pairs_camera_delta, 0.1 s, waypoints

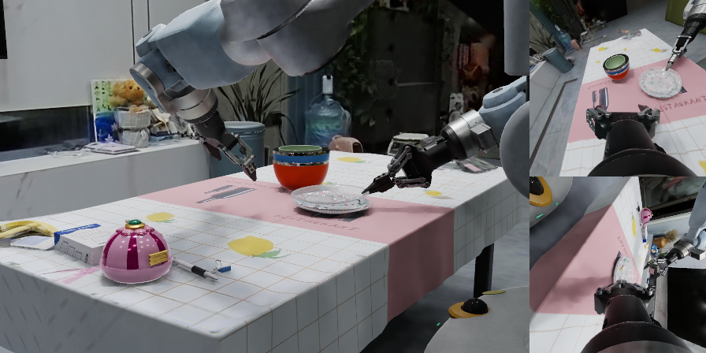R 192 29 1162, -87 49 9, -50 -85 -17, 2. L -52 -13 1176, 33 58 75, 69 39 -61, 100. Camera 281, 0 -98 -19

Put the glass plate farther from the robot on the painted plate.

R: position x=-1 y=+1 z=-1 rotation rx=+0.0 ry=-0.2 rz=+0.3 grip=+13 | L: position x=-1 y=+0 z=+0 rotation rx=+0.0 ry=-0.1 rz=-0.1 grip=+1
